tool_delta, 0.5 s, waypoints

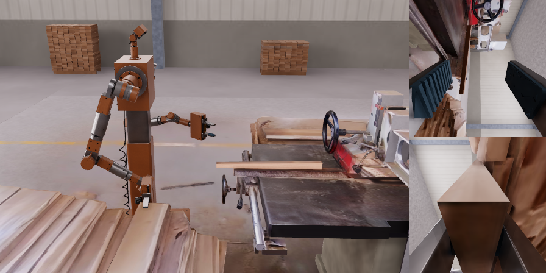R -264 876 1460, 7 2 -100, 0 100 2, 20. L 46 717 2074, 75 0 -66, 0 -100 0, 57. Base. Camera 841, 0 34 94, 100 0 0

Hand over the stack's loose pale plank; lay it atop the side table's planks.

R482421495502500500480 L500500500500500499499 B500499500
